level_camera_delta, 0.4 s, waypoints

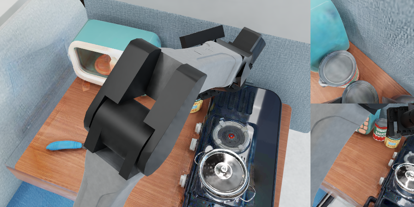R 98 593 470, -32 69 65, 91 3 42, 74. Camera 649, 0 81 59, 100 0 0

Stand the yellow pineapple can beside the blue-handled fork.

R498504502499500499500
